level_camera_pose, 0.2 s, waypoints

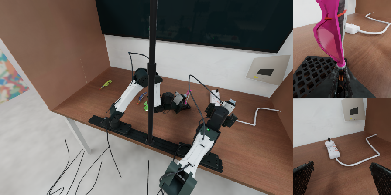R 426 497 499, 66 11 75, 74 12 -67, 91. L 277 629 682, 90 26 35, 36 2 -93, 10. Camera 675, 0 63 77, 100 0 0
R606624375566511575574512433091 L569657421590526535536502407010

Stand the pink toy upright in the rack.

L567659421589530535536500407000
